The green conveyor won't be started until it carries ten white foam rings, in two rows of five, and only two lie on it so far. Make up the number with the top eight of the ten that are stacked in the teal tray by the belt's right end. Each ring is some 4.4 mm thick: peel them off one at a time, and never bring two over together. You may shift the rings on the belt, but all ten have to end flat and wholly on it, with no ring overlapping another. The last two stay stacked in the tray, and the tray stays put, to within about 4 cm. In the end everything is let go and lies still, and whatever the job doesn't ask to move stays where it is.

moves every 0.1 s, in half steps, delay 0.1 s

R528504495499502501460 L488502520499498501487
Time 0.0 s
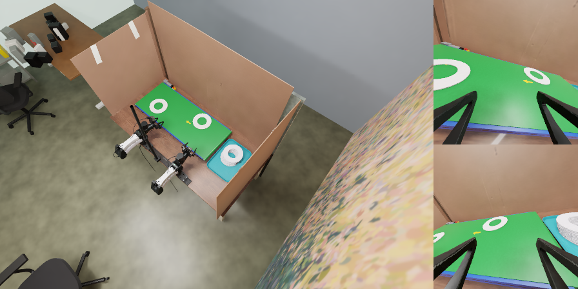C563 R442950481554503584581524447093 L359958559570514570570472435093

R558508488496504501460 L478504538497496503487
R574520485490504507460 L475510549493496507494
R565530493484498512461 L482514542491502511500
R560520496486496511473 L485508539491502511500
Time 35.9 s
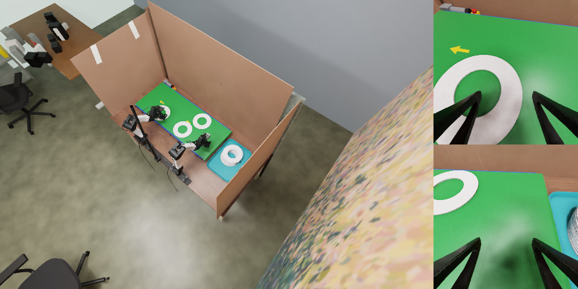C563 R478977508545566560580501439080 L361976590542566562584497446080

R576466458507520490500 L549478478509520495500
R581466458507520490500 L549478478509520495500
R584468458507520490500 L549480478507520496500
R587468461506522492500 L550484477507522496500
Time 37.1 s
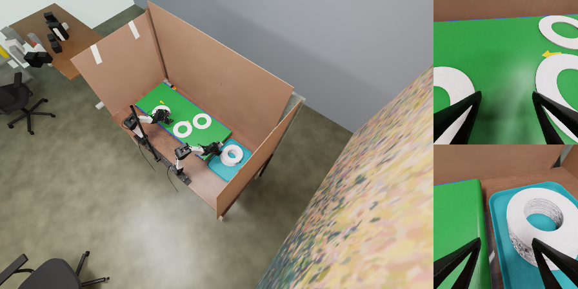C563 R510977484564564541554501416080 L381978576560565546563497422080

R590476447503522492500 L562466490509518492500
R587476447502522493500 L562466490509516492500
R587478447502522493500 L562468490509516492500
R587478447500520492500 L564468489509516492500
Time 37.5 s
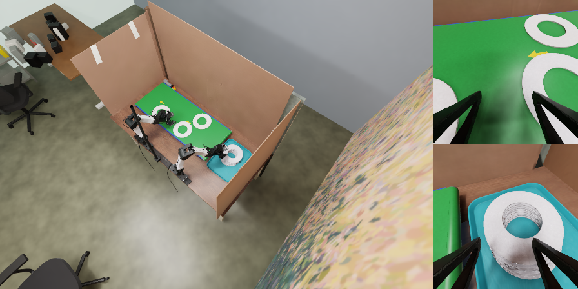C563 R522978476569564534544501410080 L388978572564565540555497417080

R589478445500520492500 L564470489509514492500
R589480442500518492500 L562472490509514492500
R587482444500512492500 L562474490509508492500
R586484442500508492500 L561478491509504492500
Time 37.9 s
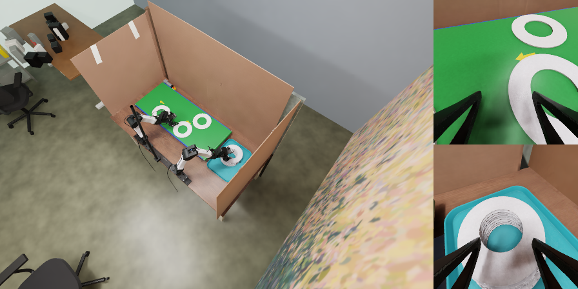C563 R532978469571564528536501407080 L394978569567565536549497413080

R562482460500502492500 L545476501507500493500
R553488471500498492500 L535484508506494492500
R548494481502494493500 L532486513506492492500
R548498481502494493500 L529492511504492493500
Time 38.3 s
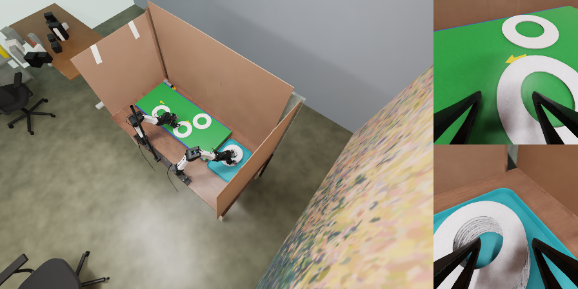C563 R542981461573564523530500405080 L401980565570564533544498410080

R536502485502496493500 L522498512504492493500
R526500495500496492500 L518500516504492493500
R521488502502494490500 L512498513504494496500
R518490502500494492500 L507506510503494497500
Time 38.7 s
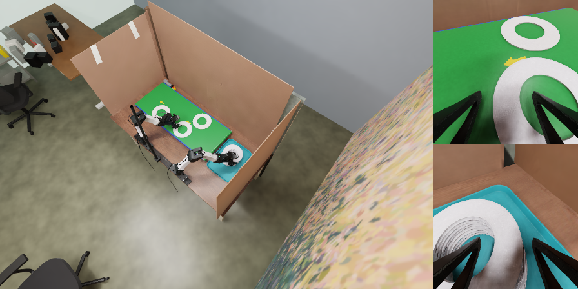C563 R545985458573564523530501405080 L403982565570562534545498411080

R518494502502496493500 L508504509503494497500
R517494500502496493500 L504508507
R516498499502496493500 L501512504
R514496500502496493500 L503510506
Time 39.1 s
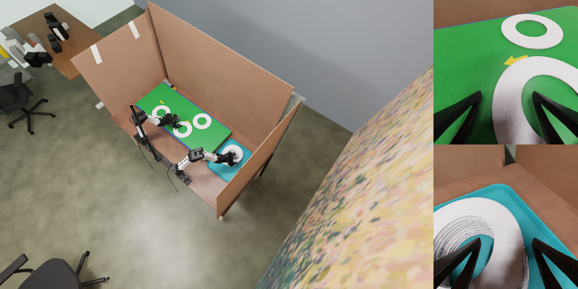C563 R545987459573564524531500405080 L404984566570562534545498411080

R513498499500496494500 L501510504
R510502499 L500512503
R510502499500496494500 L500510503
R510498499500496494500 L501506504
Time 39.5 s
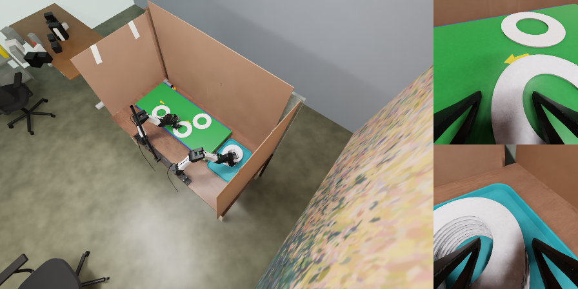C563 R546988459574563524531500405080 L404986566571562535545498411080

R507498499 L501504504
R506496497 L501500504
R506496497 L501500504
R506496497
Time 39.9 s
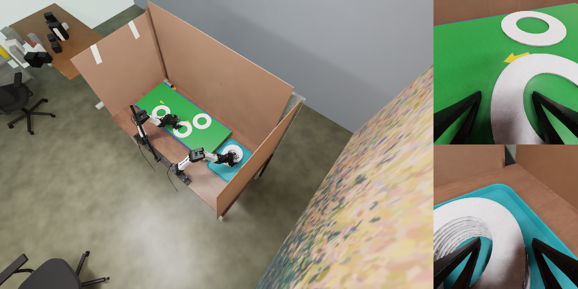C563 R546988459574563524531500405080 L404986566571562535545498411080

R506494497
R504498496
R504498496
R503498497
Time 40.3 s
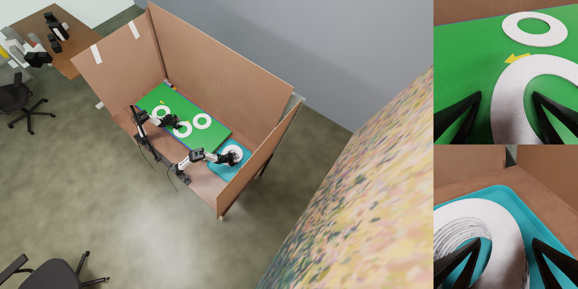C563 R547988459574562525532500405080 L404986566570561536546498411080

hold
R501496501
R503496500
R503496500
R503496500
R503496500
hold
hold
hold
R503496500
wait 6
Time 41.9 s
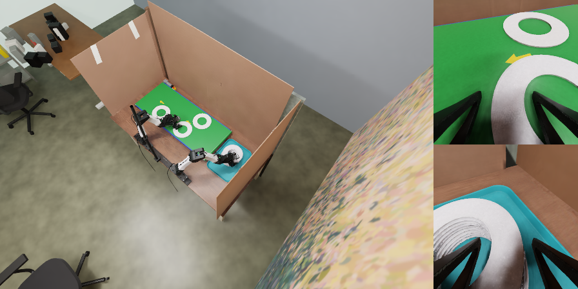C563 R547988459574562526533500406080 L404986566570561536547499412080

hold
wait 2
R500500500500500500495 L500500500501502499495
R500500500500500500495 L500500500500502500495
R500500500500500500491 L499500499500502500491
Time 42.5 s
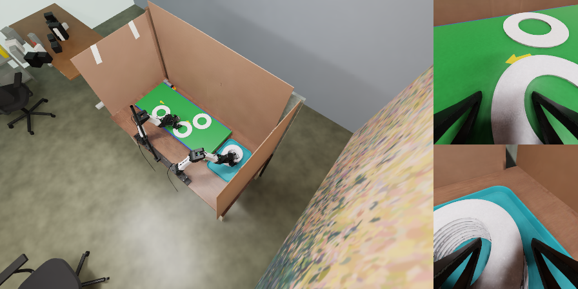C563 R547988459575561526533500406076 L404986566570561537547499412077

R500500500500500500491 L499500499500500500491
R500500500500500500491 L497500500500500500491
R500500500500500500491 L497500500500500500491
R500500500500500500491 L499500499500500500491
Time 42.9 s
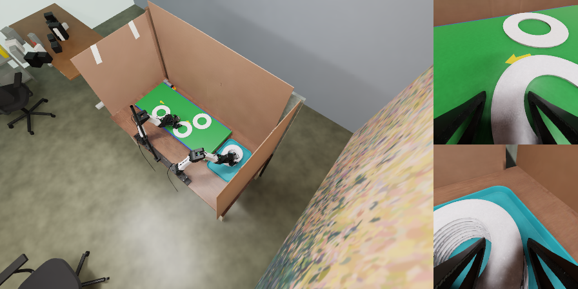C563 R547988459575561526533500406063 L404986566570561536547498412064

R500500500500500500491 L499500501500500500491
R500500500500500500491 L499500501500500500491
R500500500500500500491 L500498500500500500491
R500500500500500500491 L500500500500500500491
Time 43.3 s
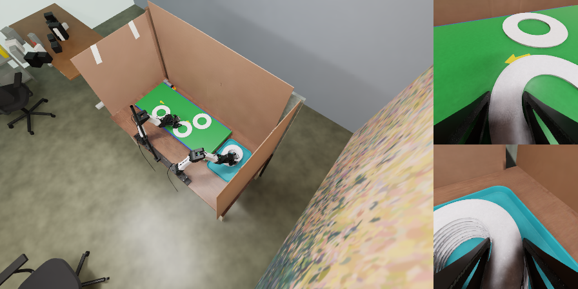C563 R547988459575561526533500406050 L404986566571561536547498412051

R500500500500500500491 L500498500500500500491
R500500500500500500495 L499500501500500500495
R500500500500500500495 L500500500500500500495
R500500500500500500495 L500500500500500500495
